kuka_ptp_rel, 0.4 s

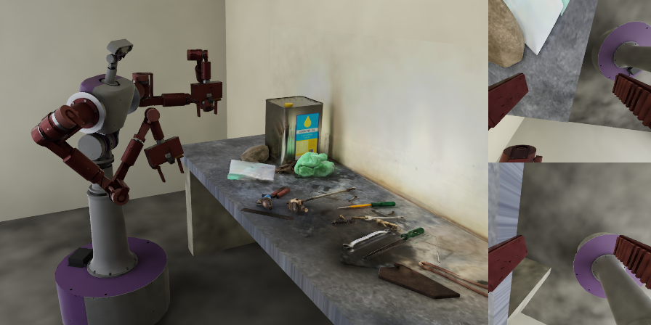R joints 142 -113 -124 -107 -10 134 72, 363 -14 102, 29 1 -96, -61 -77 -19, 92. L joints -14 50 -42 -112 -104 128 -32, 418 379 302, -1 1 -100, -69 -72 0, 92. Base. Head 0 36. Camera 1077 -1794 852, -20 92 -34, 98 21 0

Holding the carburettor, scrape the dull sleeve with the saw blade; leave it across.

SET_base({forward 15.0, left -13.1, turn_left 0.96})
